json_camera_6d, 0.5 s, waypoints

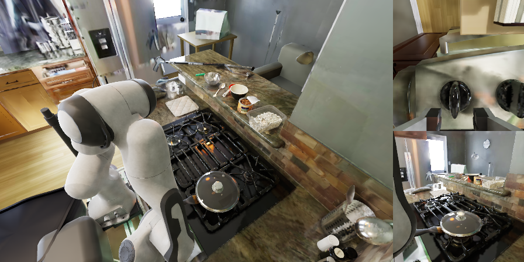R -72 462 730, 44 42 79, -52 -60 61, 30. Camera 872, 0 -71 -71
{"arm": {"position": [-0.072, 0.462, 0.730], "rotation": [-0.733, 0.679, 0.044, -0.521, -0.602, 0.605], "gripper": 0.030}}

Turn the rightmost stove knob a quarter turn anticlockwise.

{"arm": {"position": [-0.061, 0.479, 0.752], "rotation": [-0.730, 0.682, 0.041, -0.527, -0.601, 0.601], "gripper": 0.030}}
